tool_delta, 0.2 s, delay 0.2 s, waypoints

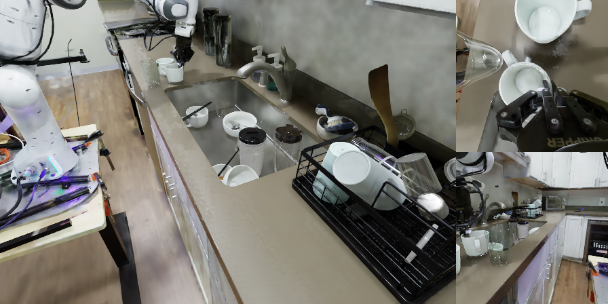R -234 436 1219, -22 98 2, 69 14 71, 8. Camera 499, 0 62 78, 100 0 0

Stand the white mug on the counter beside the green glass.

R503500499499501501492
